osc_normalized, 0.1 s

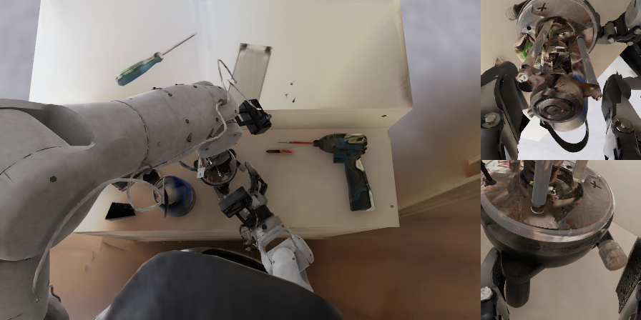R 366 73 49, 64 76 -13, 77 -61 21, 95. L 368 104 175, 0 0 -100, -69 -72 0, 64. Camera 194 -4 984, 22 7 -97, 29 -96 0

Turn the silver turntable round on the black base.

[0.000, 0.000, 0.000, 0.000, 0.000, 0.000, -0.35, -0.001, 0.004, 0.000, 0.006, 0.006, -0.117, 0.61]
